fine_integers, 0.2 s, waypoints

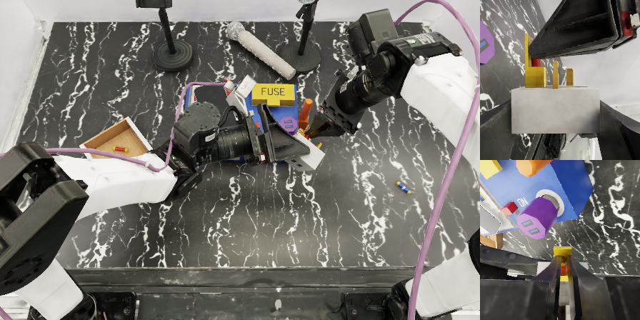R 327 -144 157, 21 31 -93, -50 -78 -38, 8. L 277 -101 166, 29 -95 -12, -35 -22 91, 72. Camera -2 1 717, 42 0 -91, 0 -100 0
32678,-14428,15718,-26552,7777,-1673,819,27734,-10106,16568,17166,-987,5255,7209

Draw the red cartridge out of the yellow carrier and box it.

34880,-16137,16657,-26566,7732,-1935,0,27797,-10249,16901,16932,-1140,5365,3097
